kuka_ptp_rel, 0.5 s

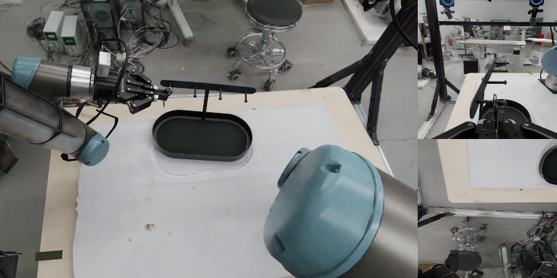R joints 45 -126 111 -96 -70 -42, 377 -495 412, 47 1 -88, -1 100 0, 87. L joints 46 -57 126 -223 -134 -162, 384 -20 168, -3 -95 -31, -100 3 0, 6. Camera -112 3 760, 50 -17 -85, -17 -98 9

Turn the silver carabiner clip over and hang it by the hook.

L: PTP_REL {A1 0.18, A2 0.05, A3 -0.20, A4 0.47, A5 -0.45, A6 0.33}
L: GRIP(18.4)
